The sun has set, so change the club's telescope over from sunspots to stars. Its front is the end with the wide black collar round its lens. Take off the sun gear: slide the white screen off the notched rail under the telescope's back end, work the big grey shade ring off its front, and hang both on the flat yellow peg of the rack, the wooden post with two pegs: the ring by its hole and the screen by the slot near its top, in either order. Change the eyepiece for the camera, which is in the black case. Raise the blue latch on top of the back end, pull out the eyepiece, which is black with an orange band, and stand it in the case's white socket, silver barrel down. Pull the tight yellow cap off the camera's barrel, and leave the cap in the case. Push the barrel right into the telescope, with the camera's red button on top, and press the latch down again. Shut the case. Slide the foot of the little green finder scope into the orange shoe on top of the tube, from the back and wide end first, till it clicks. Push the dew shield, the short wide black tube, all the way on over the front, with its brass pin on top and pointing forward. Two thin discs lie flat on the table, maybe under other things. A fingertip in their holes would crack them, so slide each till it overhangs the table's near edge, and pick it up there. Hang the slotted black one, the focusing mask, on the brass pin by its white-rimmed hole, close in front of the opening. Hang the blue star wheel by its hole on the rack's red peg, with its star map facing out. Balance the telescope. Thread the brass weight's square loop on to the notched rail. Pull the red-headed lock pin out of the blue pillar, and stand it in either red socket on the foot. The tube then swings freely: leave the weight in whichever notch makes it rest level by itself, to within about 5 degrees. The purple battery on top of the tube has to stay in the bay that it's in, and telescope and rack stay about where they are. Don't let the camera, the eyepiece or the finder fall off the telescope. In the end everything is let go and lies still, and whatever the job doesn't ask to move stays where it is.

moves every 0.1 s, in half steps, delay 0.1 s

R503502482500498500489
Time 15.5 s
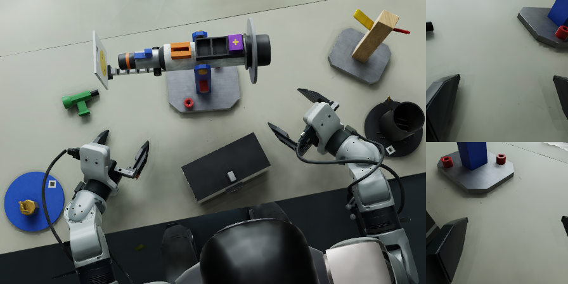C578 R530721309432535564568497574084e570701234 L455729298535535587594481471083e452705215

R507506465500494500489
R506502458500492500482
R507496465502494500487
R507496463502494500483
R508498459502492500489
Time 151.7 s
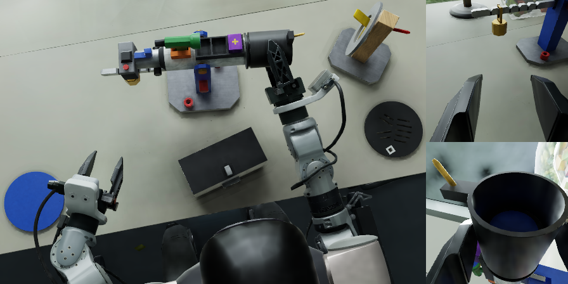C578 R519689328467475591499597526061e551708244 L451705284522527594597501477042e461706206

R500500500
R500500500
hold
hold
hold
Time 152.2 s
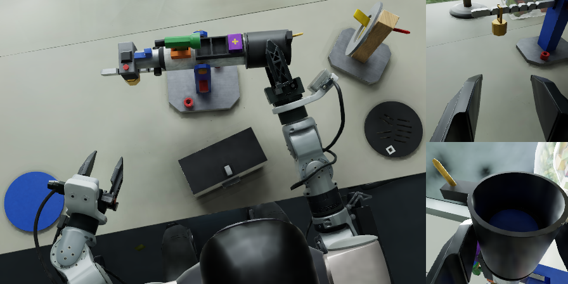C578 R519689328466476591500597526061e550708244 L451705284522527594597501477042e461706206

R492500499
R488500498500498502490
R488500498
R490500498
R492500499
R494500499
R494500499
R494500499
R494500499
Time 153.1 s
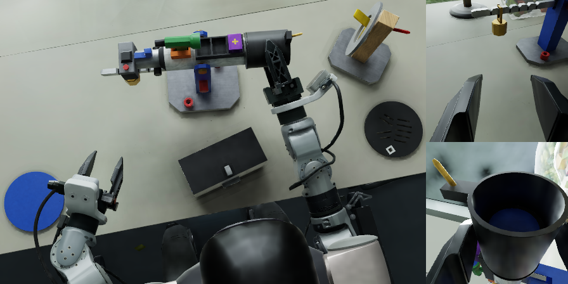C578 R518689328467475591499597526061e550708244 L451705284522527594597501477042e461706206

R494500499
R496500499
R496500499
R496500499
hold
R500500500
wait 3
R500500500500500500523
R500500500500500500523
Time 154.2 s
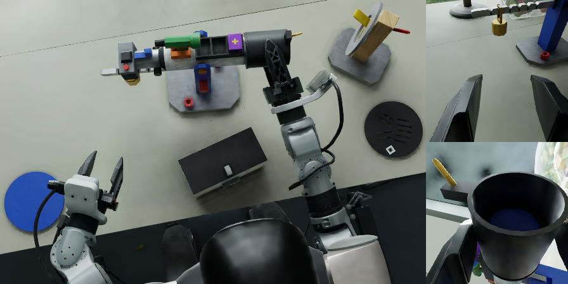C578 R518689328466475591499597526064e550708244 L451705284523527594597501477042e461706206

R502500500500502500519
R508502501
R508502501
R506502501
hold
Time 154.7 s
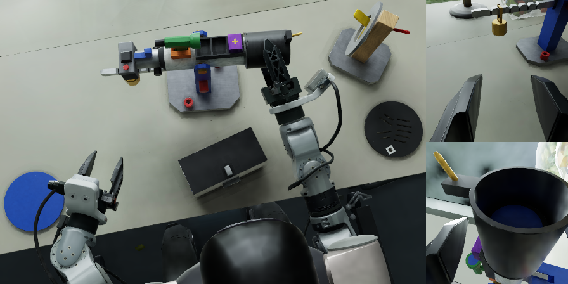C578 R517688328466475591499597526083e550708244 L451705284522527594597501477042e461706206

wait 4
R504502491 L488506500492496499500
R508506481 L473512501487494495500
R512508466 L453520501477488492505
R512506457 L439528499472484489505
R515508442 L421536498462478487507
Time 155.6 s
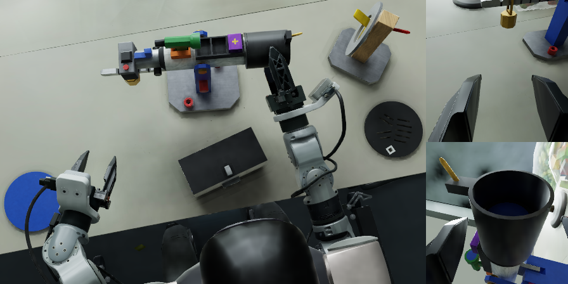C578 R521691323468477592500597524083e552708238 L445708285519537591598496481046e455704209

R519508430 L409540495456472486505
R537518446497494485500 L399544493450464485506
R551526469491492470500 L398546491448460484500
R565534490486490457492 L403546488447460488506
R573540499480492454492 L408546483447460490500
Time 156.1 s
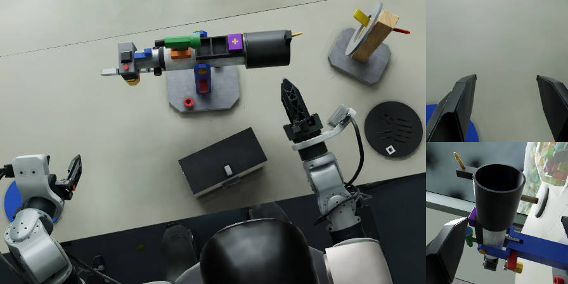C578 R529698313460488591516597520080e563703229 L425715285504565576599486507055e442697220

R580542505477492449492 L410546479448456494505
R586544508475492447500 L409544477448454496500
R588544508475492447494 L420544473451456499500
R586540510477494449500 L428542470457458502500
R588538510473494448495e540454526 L455536477467468500500
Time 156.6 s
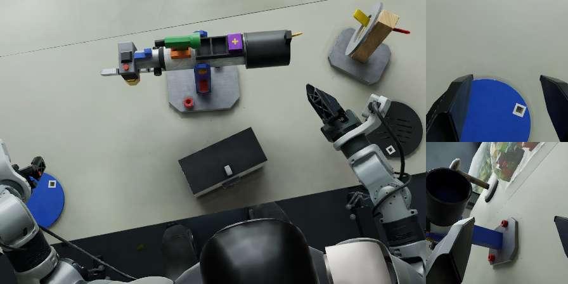C578 R545707314454523586554584507069e579692232 L406723281484588546591495542059e434688231

R594536511471492446500e535454533 L464526485475474502500
R594532509471492448495 L476512489486484501500
R592530507471492450500 L485502491494492501500
R595528505467492447500 L489496496
R599528506466492445500 L492492501
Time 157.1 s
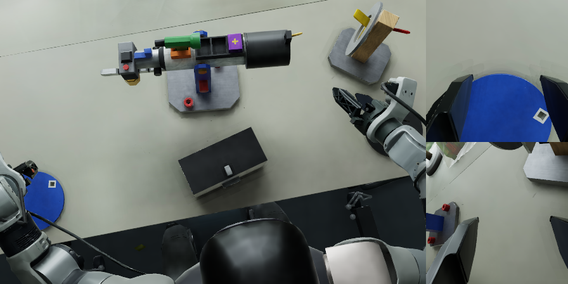C578 R562715315463558572584555499063e586681241 L403727279481592534586499551059e433685235

R604536499460492442500e505454562 L492492501
R609538496456494439500e494462566 L493490503
R600534490458496443500 L495492503
R591532482461498448500 L496494501e493488493
R573526481469500462500 L498496500e493488493
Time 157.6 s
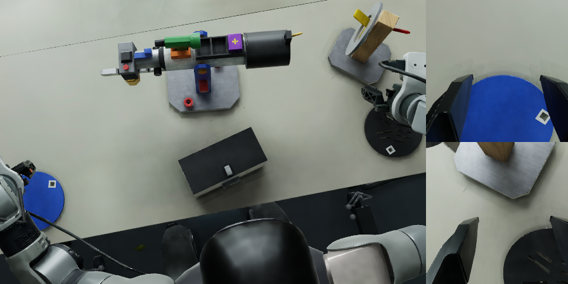C578 R577720317485584552598518498063e586672253 L401726279479592534586501552059e433684235

R562518485475500469500 L505500505
R545506490487504481500 L506504503
R530500493496506491500
R516496499
R511490506
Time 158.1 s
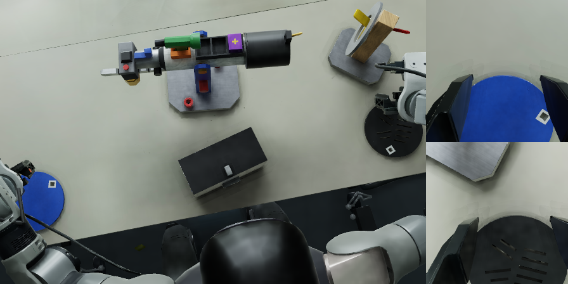C578 R585725314499592539600501499063e584671258 L402726279479592534586500552059e433683234

R511488506
R511488508
R507488507
R505490505
R502494502
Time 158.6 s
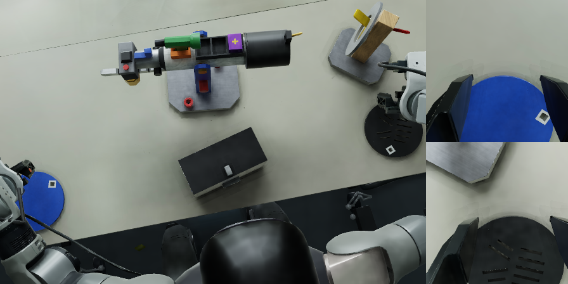C578 R586724315500591540600501497063e584671258 L402726279480592534586500552059e433683234

hold
hold
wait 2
R500518502 L498518498
R501534504 L496536497
R506540503 L498538502
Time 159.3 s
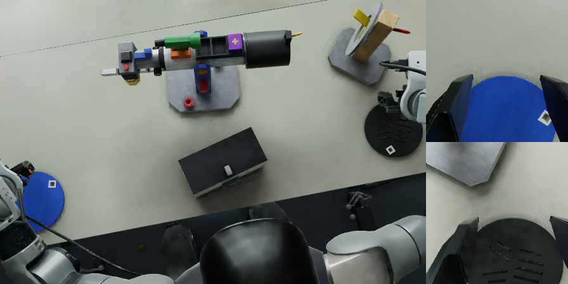C578 R586726315500591541600502497063e584671258 L401728279479592534585501552059e433684233

R506534501 L499532504
R502518478 L511518484
R500510455498498498500 L523510464
R492502444 L535500454500500500500
R484502442 L540498450
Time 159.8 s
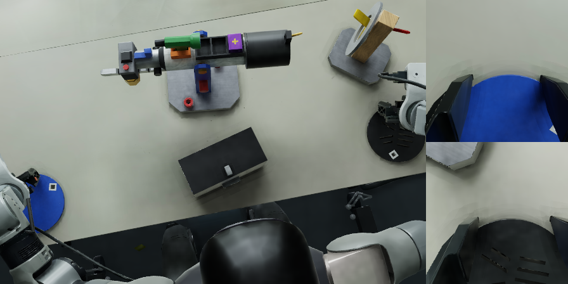C578 R588730309502591541600499497063e586672253 L403732274477591535586501552059e434688228

R484502446 L537500452e506512446
R484502452 L536500462
R485502459 L532500471
R489502473 L522500482
R492502480 L517502485
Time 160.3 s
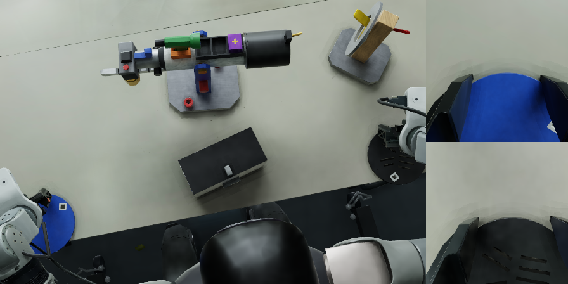C578 R586730299501591541600500497063e589669244 L409732266478592533585502552059e436691219

R495504481 L515502486
R498504479 L515502486
R498504479 L515502486e498492475
R497504485 L510502490e496486477
R497504485 L512502492
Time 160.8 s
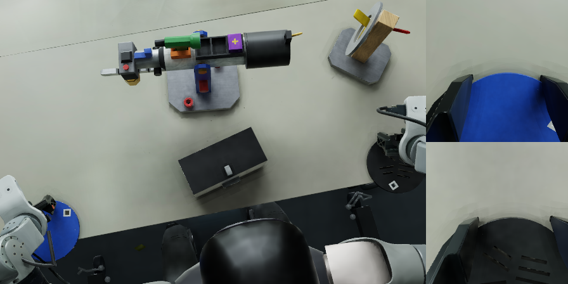C578 R586730296501591541600500498063e590667240 L410732263478592533585502552059e436690215

R497504481 L514502492
R499504482 L512502488
R498504487 L510502490e499488482
R499504494 L505502495e496488487
R501504496 L504502499
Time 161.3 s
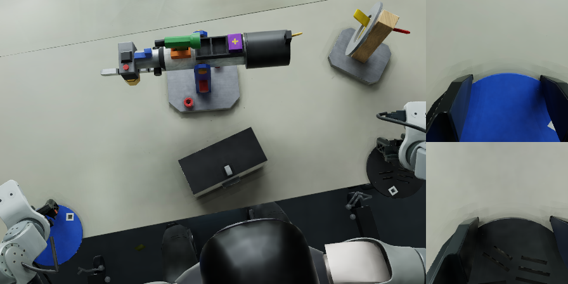C578 R586730294501591541600500498063e590667238 L412732261478592534586502552059e436689212

R501504494
R501504494
R501504494
R501504496
R501504496
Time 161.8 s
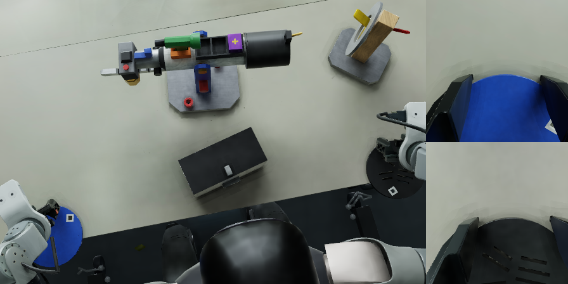C578 R586730294501591541600500498063e590667239 L412732261478592534586501552059e435688212

R501504496
R501500506 L495498505500498500506
R501496514 L491494515500498500506
R503478515 L491470515
R502460513 L492450511e476454508
R501452504503506507500 L512450512504516501496e480452488
R502452500510512512500 L532460524512530502500
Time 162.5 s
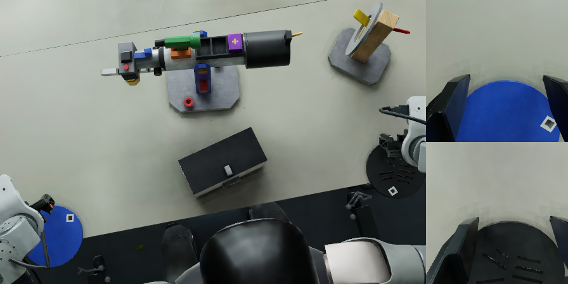C578 R586726295501592539600501496063e590667238 L410725263477592533586503551064e434684212

R506466487518522522493e498528443 L555478533519548506493
R510472479527528529493e494544426 L551476534524556515495
R516476470529530530491 L551478534525560519494e506474458
R520474471530530526494 L550474538527562521495e503468462
R517474473532530526491 L552474538527562519492
